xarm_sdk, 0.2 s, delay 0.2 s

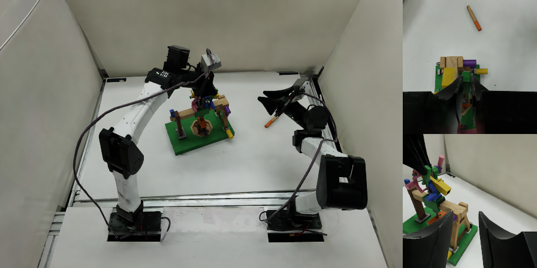R 378 -193 305, 63 74 24, 76 -64 0, 33. L 406 -11 313, 28 -85 -45, -95 -32 2, 11. Camera -191 23 964, 53 2 -85, -1 -100 -3
right.set_servo_cartesian([378.2, -192.9, 304.6, -1.0, -76.1, -129.2])
right.set_gripper_position(316)
left.set_servo_cartesian([406.2, -11.0, 312.6, 177.2, -63.3, -69.0])
left.set_gripper_position(104)

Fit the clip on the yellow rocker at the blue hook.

right.set_servo_cartesian([378.2, -192.9, 304.8, -0.7, -76.1, -129.5])
right.set_gripper_position(318)
left.set_servo_cartesian([410.2, -2.8, 317.7, 181.7, -63.5, -71.8])
left.set_gripper_position(0)
